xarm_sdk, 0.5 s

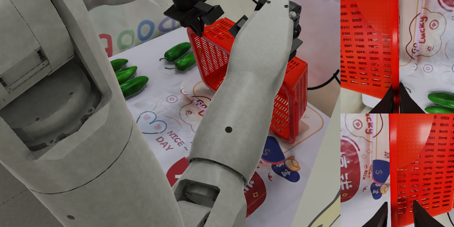R 587 -83 267, 35 18 -92, 94 0 35, 30. L 581 140 260, 33 -17 -93, -94 0 -33, 6. Base. Head 0 61. Camera -76 -506 870, 47 54 -70, 75 -66 0
right.set_servo_cartesian([586.6, -83.1, 266.5, 158.9, -9.6, 93.9])
right.set_gripper_position(279)
left.set_servo_cartesian([581.4, 140.1, 259.7, -160.4, -9.1, -93.4])
left.set_gripper_position(60)
base.move(0.0, 0.0, 0.0)
head.move(0.0, 61.5)

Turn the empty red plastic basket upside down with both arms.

right.set_servo_cartesian([581.1, -80.7, 261.9, 160.4, -10.0, 93.7])
right.set_gripper_position(24)
left.set_servo_cartesian([582.0, 140.1, 259.8, -160.2, -9.1, -93.4])
left.set_gripper_position(0)
head.move(0.0, 61.4)
